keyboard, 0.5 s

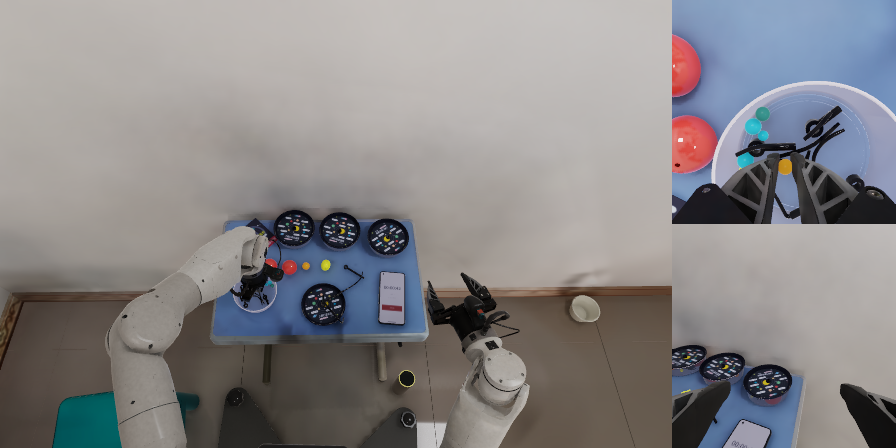R 280 952 388, -24 27 93, 97 -1 26, 82. L -198 1171 463, 0 100 -1, -20 -1 -98, 9. Camera 1197, 2 87 50, 100 -2 0

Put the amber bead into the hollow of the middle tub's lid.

L> r39 x5
